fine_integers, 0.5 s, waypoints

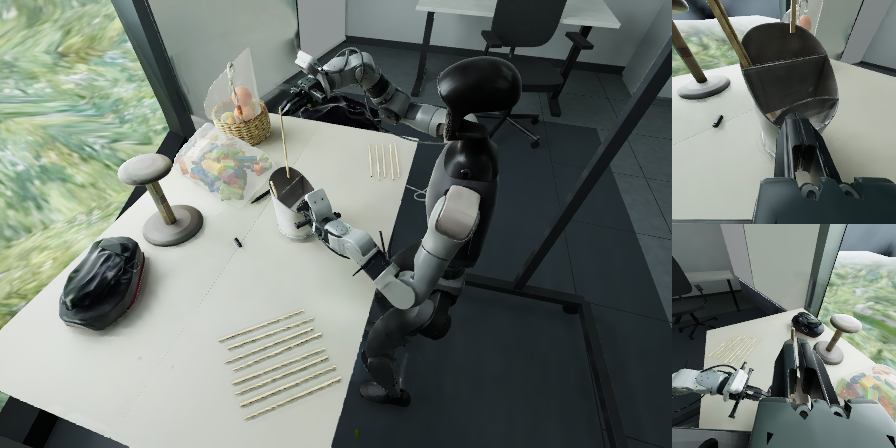R 400 7 366, 49 85 -21, 87 -49 5, 3. L 357 41 117, 77 -60 -22, -62 -79 1, 0. Camera 77 655 757, 21 -66 -72, -95 -30 0
39992,723,36567,-17641,-10713,-14650,289,35681,4120,11683,20623,-7093,16377,0

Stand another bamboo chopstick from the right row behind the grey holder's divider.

41826,478,36966,-17301,-10334,-14985,0,35586,4215,11235,20890,-7098,16109,0
